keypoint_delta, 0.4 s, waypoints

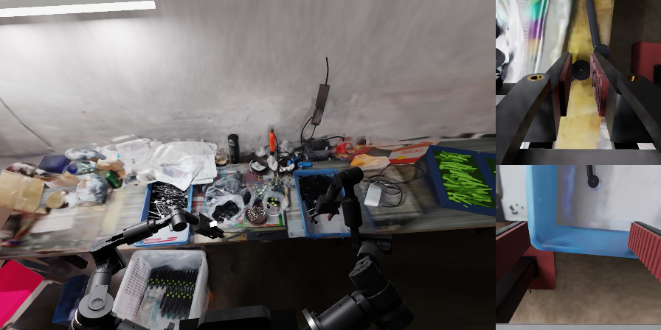R 344 1144 582, -1 100 2, 99 1 11, 86. L -178 1255 560, 47 88 9, 18 0 -98, 18. Camera 1290, -2 77 64, 100 2 0

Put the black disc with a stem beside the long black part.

R502501498500500501500500501 L499506500499500504501500495
